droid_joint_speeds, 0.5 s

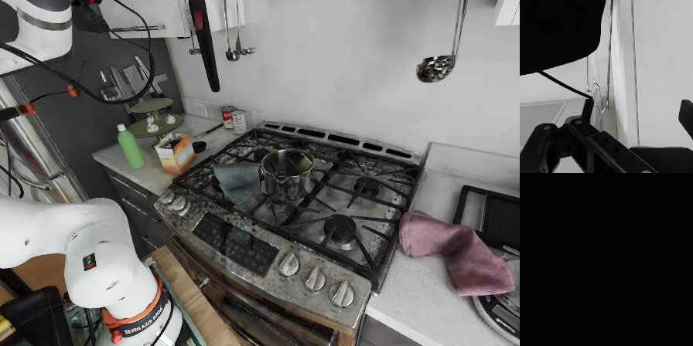R joints -10 -44 46 -113 -18 155 53, 373 452 640, 96 24 -12, -23 97 10, 80. Camera 53 -485 583, 49 67 -56, 76 -64 -10

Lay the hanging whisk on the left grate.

[-0.01, 0.01, 0.00, 0.00, -0.01, 0.02, 0.00, 0.08]
